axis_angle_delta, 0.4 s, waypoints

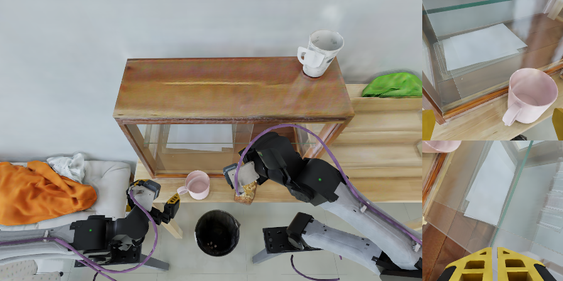R 198 -136 252, 61 44 -66, 57 33 75, 0. L 144 111 168, 82 -46 -35, -49 -87 0, 92. Camera -107 -43 889, 49 -1 -87, -6 -100 -3

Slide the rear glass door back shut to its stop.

right position: 1.2 0.0 2.9; rotation: 0.13 -0.96 -0.26 6.8
left rotation: -0.81 0.49 0.32 0.1; gripper: 9.3
